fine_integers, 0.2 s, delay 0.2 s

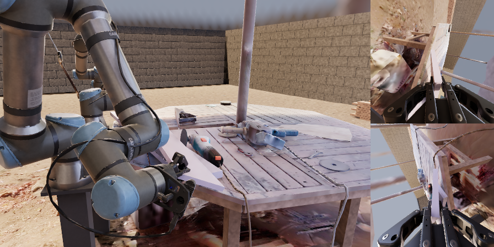R 343 -531 93, 59 75 -28, -39 -4 -92, 22. L 208 803 95, 84 -46 -31, 37 6 93, 23. Camera 201 -1193 421, 21 94 -26, 98 -21 0
34293,-53087,9254,-16603,8505,-2659,2250,20786,80269,9530,15256,11674,5671,2297

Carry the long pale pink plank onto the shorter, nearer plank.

34160,-53000,8403,-16574,8561,-2606,0,20702,80187,8815,15190,11657,5606,33
